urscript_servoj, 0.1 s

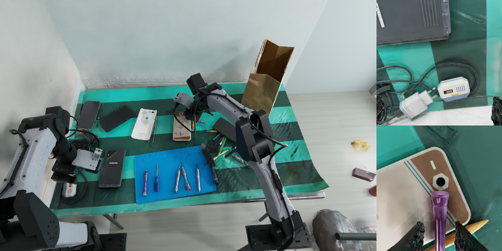R joints 26 143 124 -48 -9 -35, 506 -36 26, 27 31 -91, 87 -48 10, 29. L joints 9 81 69 -79 0 109, 223 349 137, -3 0 -100, -98 18 2, 93. Camera -109 5 864, 56 -3 -83, -6 -100 0
servoj([0.4477, 2.5029, 2.1678, -0.8403, -0.1602, -0.6119]) # right
rq_move(176) # right
servoj([0.1654, 1.4175, 1.2016, -1.3735, 0.0052, 1.9059]) # left
rq_move(2) # left

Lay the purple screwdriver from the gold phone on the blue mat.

servoj([0.4462, 2.5180, 2.1962, -0.8637, -0.1545, -0.6126]) # right
rq_move(174) # right
rq_move(1) # left
